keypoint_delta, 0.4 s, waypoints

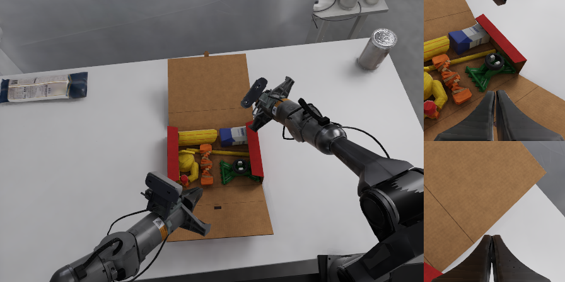R 107 740 484, -31 64 70, 61 -44 66, 0. L -54 689 199, 54 54 65, 82 -16 -55, 0. Camera 875, -3 90 43, 100 3 0

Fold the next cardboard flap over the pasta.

R551547638417487430414503438 L587539407433576461420573457
